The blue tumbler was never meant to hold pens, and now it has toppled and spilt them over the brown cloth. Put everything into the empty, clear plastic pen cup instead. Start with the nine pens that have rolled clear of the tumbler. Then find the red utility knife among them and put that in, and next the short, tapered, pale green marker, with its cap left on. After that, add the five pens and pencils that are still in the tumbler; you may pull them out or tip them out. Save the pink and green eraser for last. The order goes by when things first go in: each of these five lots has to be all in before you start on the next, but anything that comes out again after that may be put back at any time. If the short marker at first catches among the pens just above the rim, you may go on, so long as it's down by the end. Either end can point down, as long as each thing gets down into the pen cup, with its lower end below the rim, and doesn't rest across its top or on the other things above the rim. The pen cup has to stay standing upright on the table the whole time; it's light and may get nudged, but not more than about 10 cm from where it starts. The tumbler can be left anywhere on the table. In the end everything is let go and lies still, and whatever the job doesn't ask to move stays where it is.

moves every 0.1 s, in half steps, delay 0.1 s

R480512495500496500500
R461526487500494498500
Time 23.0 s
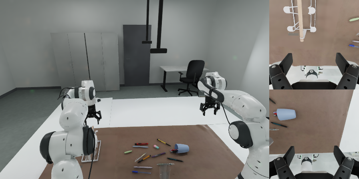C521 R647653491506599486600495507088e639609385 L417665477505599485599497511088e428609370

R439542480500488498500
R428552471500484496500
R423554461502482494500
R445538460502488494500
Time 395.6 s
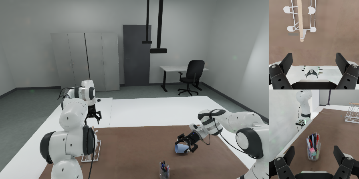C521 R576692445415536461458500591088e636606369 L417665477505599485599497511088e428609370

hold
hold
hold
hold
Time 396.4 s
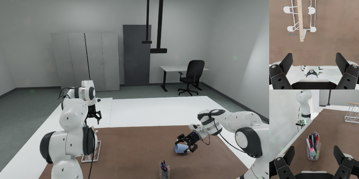C521 R576692446415535460458501591088e636606371 L417665477505599485599497511088e428609370

hold
hold
hold
hold
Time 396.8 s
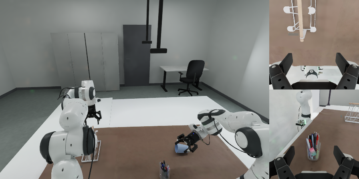C521 R576692446415535460458501591088e636606371 L417665477505599485599497511088e428609370

hold
hold
hold
hold
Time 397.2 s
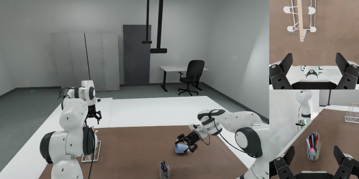C521 R576692446415535460458501591088e636606371 L417665477505599485599497511088e428609370

done
